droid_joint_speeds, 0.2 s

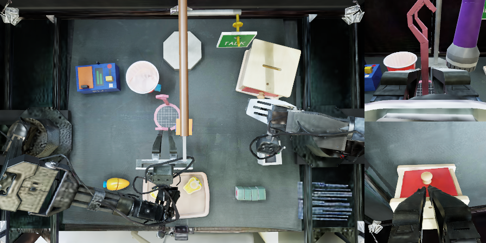R joints -11 -19 43 -15 66 -79, 96 -254 125, 23 -6 -97, 25 97 0, 0. L joints -25 34 0 69 105 -129, 20 45 173, 99 -1 -15, -1 -100 0, 9. Camera 19 -3 861, 4 0 -100, 0 -100 0

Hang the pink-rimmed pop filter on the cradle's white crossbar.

[0.00, 0.00, 0.00, 0.00, 0.00, 0.00, 1.00, -0.14, -0.04, -0.30, 0.01, 0.29, 0.28, 1.00]
